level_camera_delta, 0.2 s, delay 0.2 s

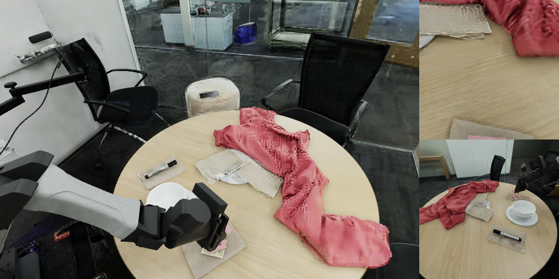R -23 626 356, 63 57 52, 65 -2 -76, 32. Camera 689, -5 63 77, 100 8 0

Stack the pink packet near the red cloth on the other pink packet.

R492514492500499500494
